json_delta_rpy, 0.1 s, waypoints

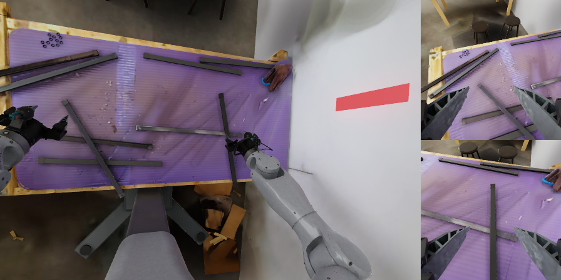R 331 -354 128, 54 11 -84, 21 -98 0, 82. L 367 292 236, 56 -16 -81, -27 -96 1, 83. Camera 308 4 967, -1 -28 -96, 3 -96 28

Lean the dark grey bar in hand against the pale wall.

{"right": {"position": {"x": -44.7, "y": -16.3, "z": -53.4}, "rotation": {"roll": -0.9, "pitch": 3.5, "yaw": 0.0}}}
